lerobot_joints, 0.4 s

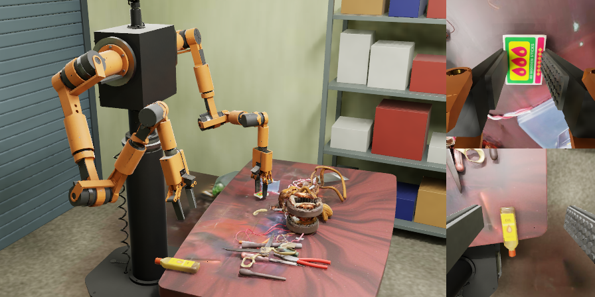R joints 122 -65 -83 -117 29 135 9, 370 -417 226, 25 -2 -97, -6 -100 0, 73. L joints -104 -91 135 -92 -10 104 72, 425 215 30, -1 0 -100, -88 48 1, 32. Camera 938 -1681 939, -32 88 -34, 94 34 0
{"right_j1.pos": 121.7, "right_j2.pos": -65.5, "right_j3.pos": -82.6, "right_j4.pos": -117.5, "right_j5.pos": 28.9, "right_j6.pos": 134.8, "right_j7.pos": 9.2, "right_grip.pos": 100, "left_j1.pos": -104.4, "left_j2.pos": -90.5, "left_j3.pos": 134.7, "left_j4.pos": -92.5, "left_j5.pos": -10.3, "left_j6.pos": 103.5, "left_j7.pos": 72.2, "left_grip.pos": 44}

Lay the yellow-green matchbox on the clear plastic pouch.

{"right_j1.pos": 121.7, "right_j2.pos": -65.5, "right_j3.pos": -82.6, "right_j4.pos": -117.5, "right_j5.pos": 28.9, "right_j6.pos": 134.8, "right_j7.pos": 9.2, "right_grip.pos": 100, "left_j1.pos": -104.2, "left_j2.pos": -89.9, "left_j3.pos": 133.7, "left_j4.pos": -93.9, "left_j5.pos": -10.5, "left_j6.pos": 104.3, "left_j7.pos": 71.1, "left_grip.pos": 41}
